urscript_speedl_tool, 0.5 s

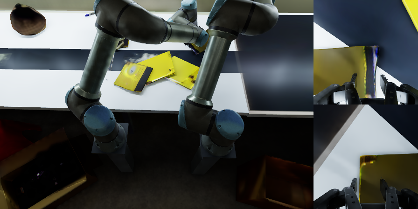R 391 933 1073, -19 97 -12, -82 -22 -53, 48. L 206 936 958, 19 98 11, -84 22 -50, 48. Camera 970, -1 87 49, 100 2 0

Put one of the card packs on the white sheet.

speedl(in_tool([0.000, -0.002, 0.009, 0.00, 0.00, 0.00]), a=5) # right
rq_move(115) # right
speedl(in_tool([0.000, 0.001, 0.006, 0.00, 0.00, 0.00]), a=5) # left
rq_move(114) # left
